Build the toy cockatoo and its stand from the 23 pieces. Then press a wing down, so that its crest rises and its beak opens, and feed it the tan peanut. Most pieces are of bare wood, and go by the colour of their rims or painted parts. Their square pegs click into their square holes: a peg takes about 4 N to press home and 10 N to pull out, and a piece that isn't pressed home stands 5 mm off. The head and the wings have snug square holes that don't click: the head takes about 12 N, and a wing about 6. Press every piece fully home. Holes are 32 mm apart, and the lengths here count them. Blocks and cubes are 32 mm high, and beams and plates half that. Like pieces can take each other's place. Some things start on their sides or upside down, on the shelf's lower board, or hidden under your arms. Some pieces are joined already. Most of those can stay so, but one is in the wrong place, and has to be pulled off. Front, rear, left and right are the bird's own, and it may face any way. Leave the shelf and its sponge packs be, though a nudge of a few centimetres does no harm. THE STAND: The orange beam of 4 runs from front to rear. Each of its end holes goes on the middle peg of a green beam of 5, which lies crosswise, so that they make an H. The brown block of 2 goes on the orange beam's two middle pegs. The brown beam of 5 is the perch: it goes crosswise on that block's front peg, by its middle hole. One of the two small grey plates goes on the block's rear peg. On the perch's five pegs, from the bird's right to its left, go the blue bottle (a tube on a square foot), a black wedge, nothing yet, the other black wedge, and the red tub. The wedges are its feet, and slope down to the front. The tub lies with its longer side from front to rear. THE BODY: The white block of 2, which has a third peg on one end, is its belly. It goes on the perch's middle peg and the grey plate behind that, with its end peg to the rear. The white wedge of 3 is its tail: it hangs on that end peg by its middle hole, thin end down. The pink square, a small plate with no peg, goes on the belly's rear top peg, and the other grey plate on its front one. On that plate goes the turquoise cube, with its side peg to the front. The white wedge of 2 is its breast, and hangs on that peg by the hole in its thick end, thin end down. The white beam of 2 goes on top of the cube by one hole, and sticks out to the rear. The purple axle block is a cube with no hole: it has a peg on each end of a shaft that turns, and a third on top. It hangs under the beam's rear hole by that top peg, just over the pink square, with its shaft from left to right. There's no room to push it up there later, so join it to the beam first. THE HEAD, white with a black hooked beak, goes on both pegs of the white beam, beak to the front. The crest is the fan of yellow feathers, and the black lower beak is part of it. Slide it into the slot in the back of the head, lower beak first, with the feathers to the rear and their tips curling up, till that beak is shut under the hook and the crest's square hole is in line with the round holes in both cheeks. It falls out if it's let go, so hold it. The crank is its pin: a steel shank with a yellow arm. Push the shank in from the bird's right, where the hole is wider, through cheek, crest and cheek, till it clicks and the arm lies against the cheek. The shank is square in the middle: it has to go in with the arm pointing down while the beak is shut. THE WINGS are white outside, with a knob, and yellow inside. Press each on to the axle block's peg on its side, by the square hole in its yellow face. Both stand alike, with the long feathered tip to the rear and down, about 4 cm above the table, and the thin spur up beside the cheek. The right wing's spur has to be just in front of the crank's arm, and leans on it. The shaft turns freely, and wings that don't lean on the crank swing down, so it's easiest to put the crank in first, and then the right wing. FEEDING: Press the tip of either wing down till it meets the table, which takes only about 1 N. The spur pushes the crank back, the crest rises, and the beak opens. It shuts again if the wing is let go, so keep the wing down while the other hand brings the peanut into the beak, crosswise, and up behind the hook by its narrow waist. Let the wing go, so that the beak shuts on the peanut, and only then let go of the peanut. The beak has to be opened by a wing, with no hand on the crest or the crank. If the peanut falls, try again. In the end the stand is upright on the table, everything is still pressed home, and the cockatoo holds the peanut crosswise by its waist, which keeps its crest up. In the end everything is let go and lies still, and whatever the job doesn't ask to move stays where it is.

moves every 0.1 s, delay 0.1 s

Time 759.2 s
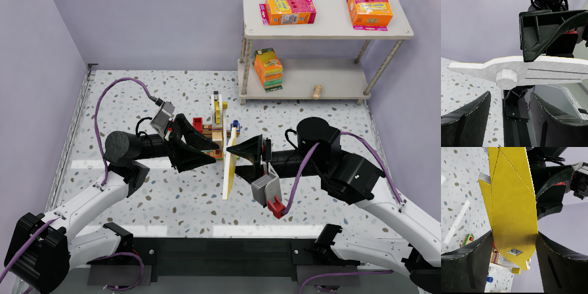C560 R503650327403524503480413544050 L496654335597475498488463408050

R500496498 L501500503
R500497499 L501500502
L501500502
L501500502
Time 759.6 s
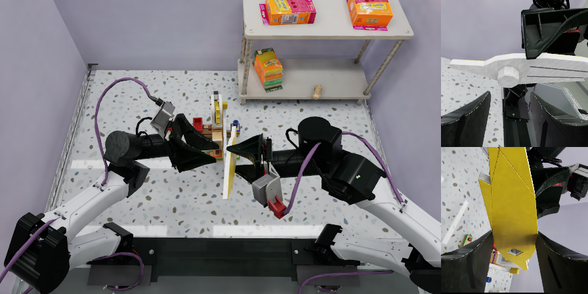C560 R503649327403523503481412544050 L496654336597475498489463408050

hold
hold
hold
hold
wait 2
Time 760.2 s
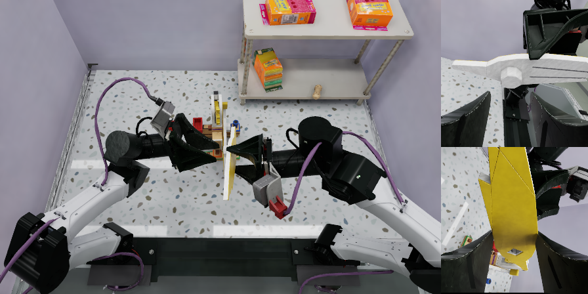C560 R503649327403523502481412544050 L496654336597475499489463408050

hold
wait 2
L504498499
L508497499
L511496499
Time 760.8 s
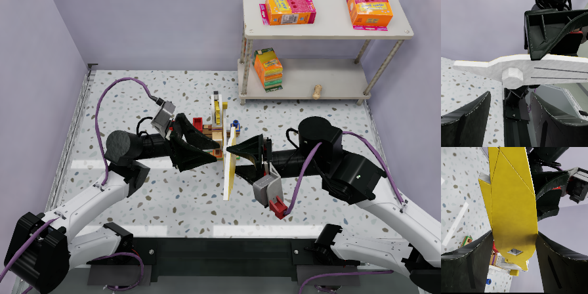C560 R503649327403523502480412544050 L497654336597475499489462408050

L511498501
L510499502
L507500503
L507499502
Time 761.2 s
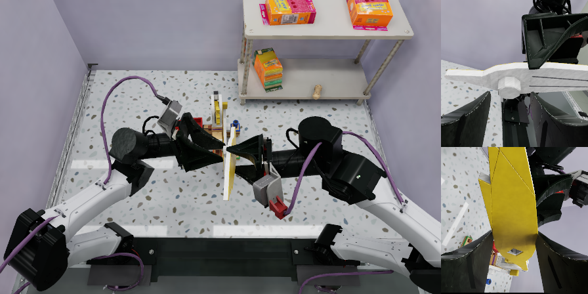C560 R503649327403523502480412544050 L501653335597475498489462408050

L507498502
L508498501
L505499501
L502500501
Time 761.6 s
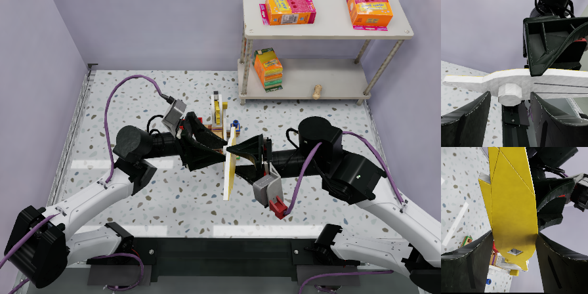C560 R503649327403523502480412544050 L503652336597475499489462408050

hold
hold
hold
hold
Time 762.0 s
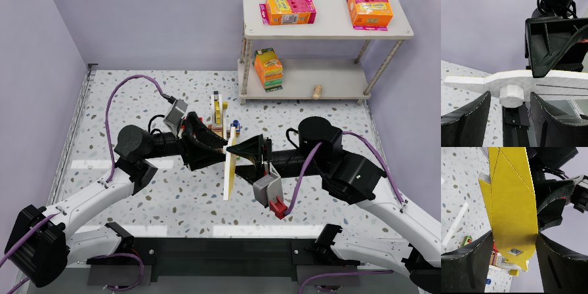C560 R503649327403523502480412544050 L503652336597475499490462408050

L499500500500500500460
L499500500500500500460
L499500500500500500461
L499500500500500500473
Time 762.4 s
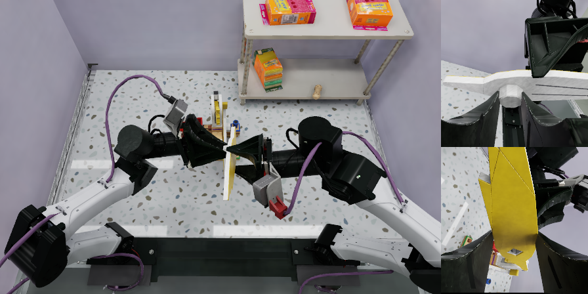C560 R503649327403523502480412544050 L503652336597475499490462408027

L500500500500500500473
L500500500500500500473
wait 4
R500501500500500500518
R500501499500500500518
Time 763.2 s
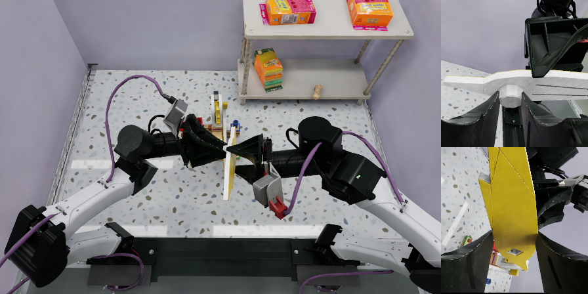C560 R503649327403523502480412544050 L503652336597475499490462408027

R500501500500500500517
hold
hold
hold
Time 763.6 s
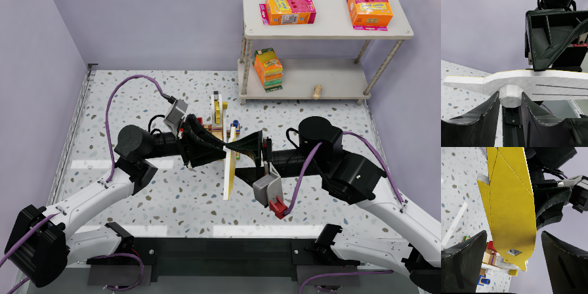C560 R503648327403522502481412543067 L503652336597475499490462408027

R500502499
R510500499
R519498499
R519498499
R522497496
R519499492498498498500
R518502492498497497500
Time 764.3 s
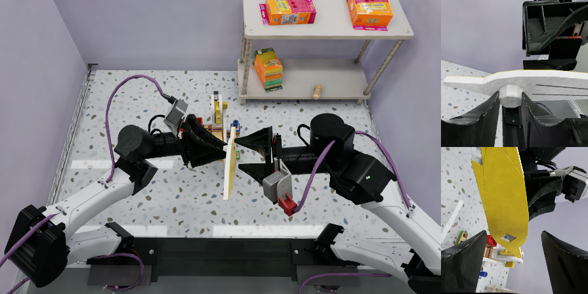C560 R508646328402520505483411542067 L503652336597475499490462408027

R517504493497498497500
R515505492497497497500
R513505492497497497500
R512505492497498497500
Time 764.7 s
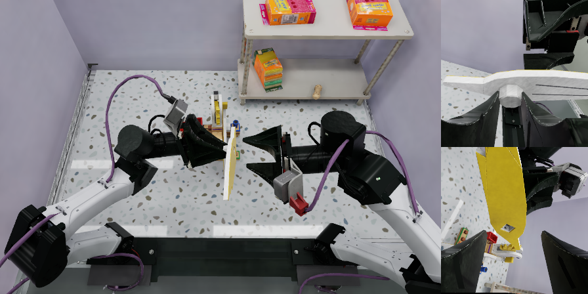C560 R512645328402521505483411542067 L503652336597475499490462408027

R512505492497498497500
R511505492497498498500
R509505493497498498500
R505506493497498498500
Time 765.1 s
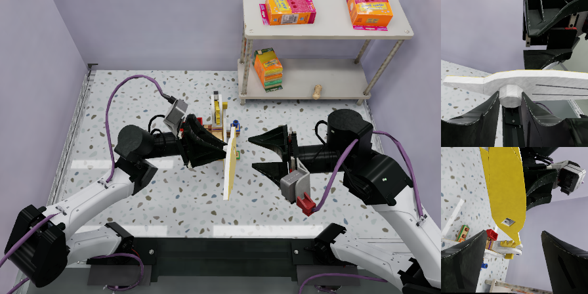C560 R515644328402521504483411541067 L503652336597475499490462408027

R503506493497498498500
R503506494497498498500
R503506494497499498500
R503506494497499498500
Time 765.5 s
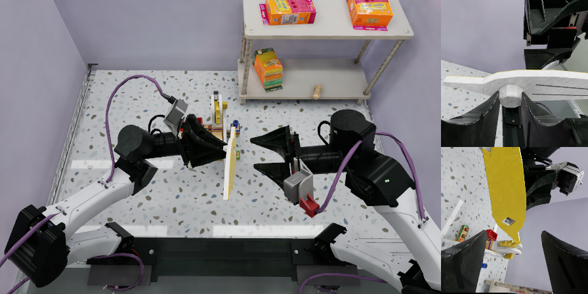C560 R516644327402521504483410541067 L503652336597475499490462408027

R503505495497499498500
R503506495496499498500
R502506495496499498500
R502506496496499498500
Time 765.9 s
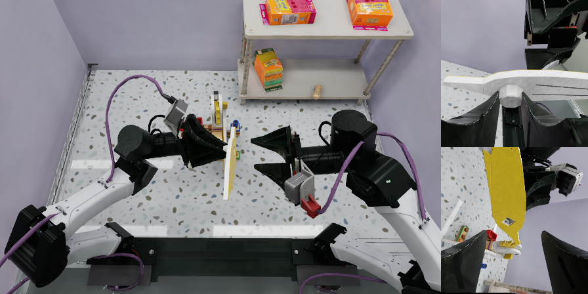C560 R516643327402520503483410540067 L503652336597475499490462408027

R502507496497499498500
R502507496496499498500
R502507496496500498500
R502507496496500498500
R502507496496500498500
R503507497496500498500
R503507497496500498500
R502507497497500498500
R502506497497500498500
R502506497497500498500
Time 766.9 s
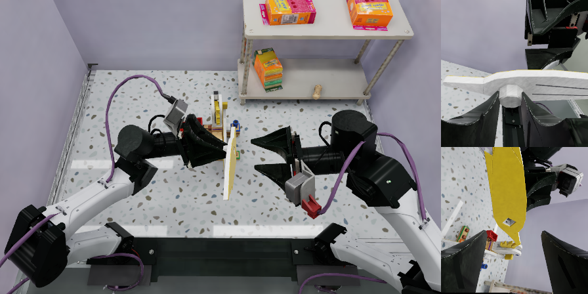C560 R516643326402521503482410541067 L503652336597475499490462408027

R502506498497500498500
R502506498497500498500
R502506498497500498500
R502506497497500498500
R502505498497500498500
R501515509496504496491 L490497504505499501490
R501525521494509494491 L481495508511497501490
R501534531492513492492 L474494509515497502490
R501544540491516490500 L471493508518497503490
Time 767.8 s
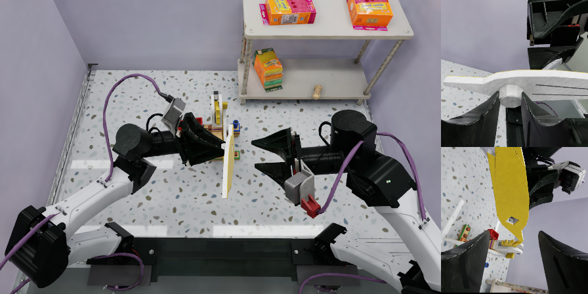C560 R516645328403522505482411542059 L501652338597476501493465407027

R502548543490517489500 L471493502520498504490
R504547543491518490500 L472494500520499504490
R506544542493519490500 L473499501519499506490
R507544541494519491500 L474503502518499507490
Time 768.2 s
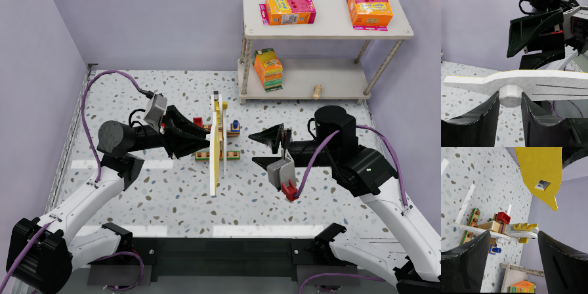C560 R516656339407532515480417551058 L492650343597477504500481402027

R508543540494519491500 L476504502518499507490
R508542541494519492500 L477507503517499508490
R507541542495519493500 L478510505518499508490
R506541542495519494500 L478511506517499508490
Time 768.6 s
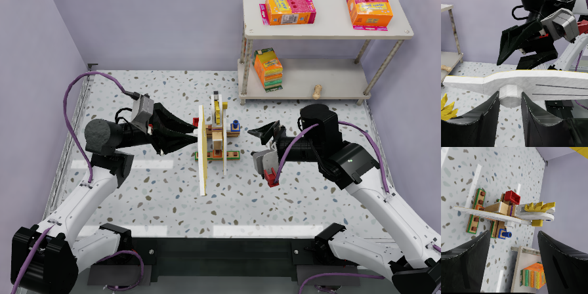C560 R517667349413541527481421559058 L485651346598482505505498400027

R504541542495519495500 L479516510517499509490
R502539542496518496500 L481521513517499509490
R500537542497517497500 L482525517516499509490
R499534538497515498500 L484532522516499509490
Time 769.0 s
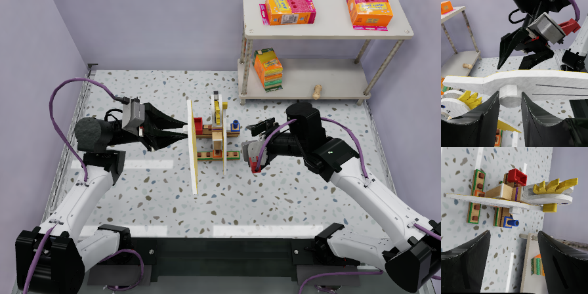C560 R516679360420547536485425565058 L479654351599487507509516402027

R498530535498513499500 L484537526516499508490
R498526531498511500500 L485538526515499508490
R497523526499509501500 L488543525516499507490
R497522522499508501500 L491546523516500507490
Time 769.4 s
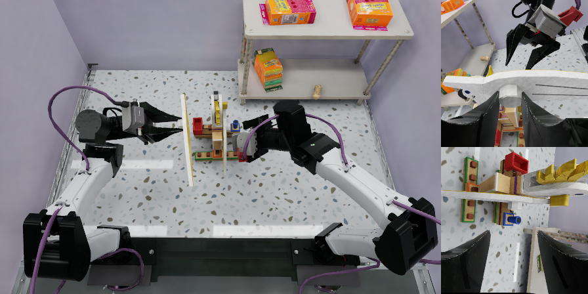C560 R514687370424550542490427568058 L474662360599492509511533406027

R497521519499507501500 L494548522515501506490
R496519516499506500500 L498553521515502506490
R495518514499505500500 L501556519516502506490
R497516511499504500500 L502548513515503505490
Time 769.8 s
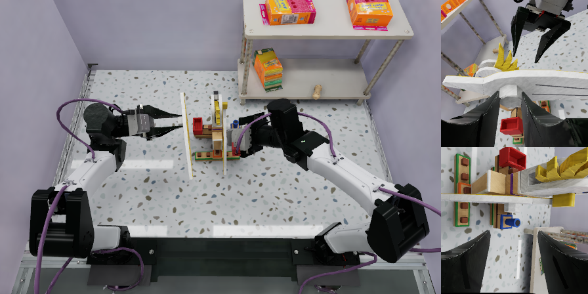C560 R512691375426550545493428569058 L473672369599496510510551414027

R498514509499504500500 L506547510514504504490
R499512507499504500500 L508545508512505503490
R500511505499503500500 L509540504509505503490
R500510504499503500500 L510535501507505502490
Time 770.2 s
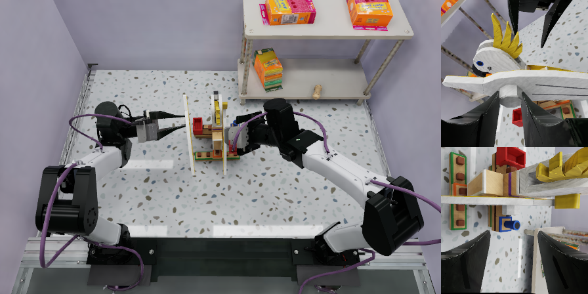C560 R511694378426549546495428569058 L473684376600498509508564424027

R500510502 L509527498505505502490
R501509502 L508526498503504501490
R502510501 L507523497500504501490
R502510500498502499500 L506519497500503501490
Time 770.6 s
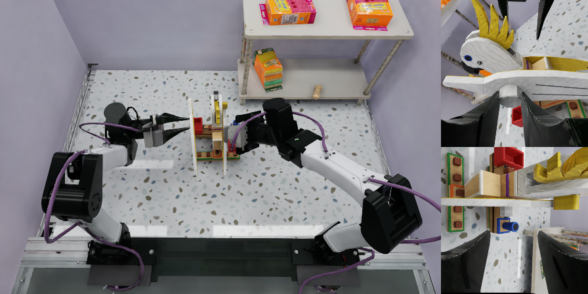C560 R510694379426549547495427569058 L475690379600499507506570429027

R502510500498502499500 L505516496499503501490
R502510499498502499500 L505515497498503501490
R502510499498502499500 L505516497497503501490
R502509499 L505515498496502500490
